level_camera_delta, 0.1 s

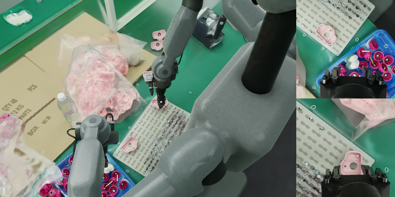R 55 1066 614, -1 100 0, -11 0 99, 55. L -181 975 293, 0 100 0, 9 0 -100, 58. Camera 1108, 0 86 52, 100 0 0

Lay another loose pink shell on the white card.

R501507500501501499459 L500500500500500500501
